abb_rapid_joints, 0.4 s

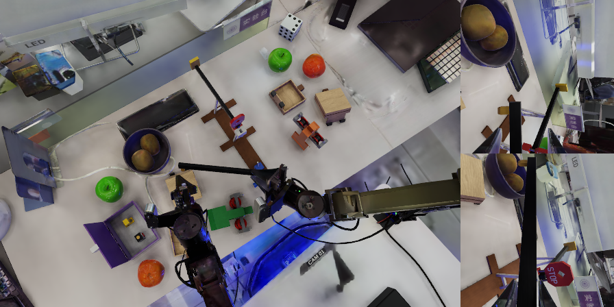R joints 56 87 56 11 36 -53, 345 3 197, 90 28 -33, 42 -31 86, 14. L joints -15 83 64 -5 0 -76, 447 174 225, 85 -24 -47, 38 -34 86, 36. Camera 277 158 1062, 17 -16 -97, -63 -77 1
T_ROB_R: MoveAbsJ [55.6,87.5,55.7,10.7,36.1,-52.7], vmax, fine, tool0;
T_ROB_R: g_MoveTo 13.9;
T_ROB_L: MoveAbsJ [-15.4,83.3,63.5,-5.2,0.1,-76.4], vmax, fine, tool0;
T_ROB_L: g_MoveTo 36.5;

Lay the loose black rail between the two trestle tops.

T_ROB_R: MoveAbsJ [55.7,87.3,55.9,11.7,37.2,-52.3], vmax, fine, tool0;
T_ROB_R: g_MoveTo 0.0;
T_ROB_L: MoveAbsJ [-23.1,81.7,61.8,-5.0,-7.3,-79.7], vmax, fine, tool0;
T_ROB_L: g_MoveTo 36.9;
